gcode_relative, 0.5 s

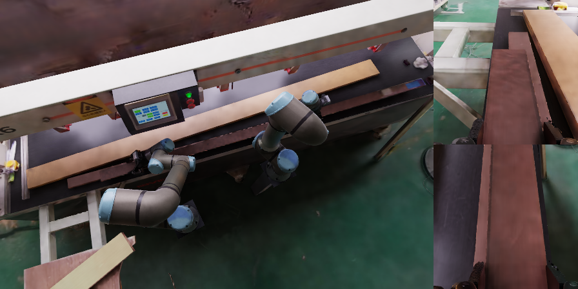R 188 -692 65, -10 -51 -85, -98 18 0, 58. L 396 467 67, 15 83 -53, 98 -18 0, 59. Camera -119 172 1387, 29 -15 -94, -46 -89 0

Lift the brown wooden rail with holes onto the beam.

T1 G91 G1 X17.6 Y25.9 Z11.7 A-0.3 B-0.3 C0.8 S17.9
T2 G91 G1 X4.9 Y27.6 Z11.9 A0.3 B0.2 C0.6 S18.3
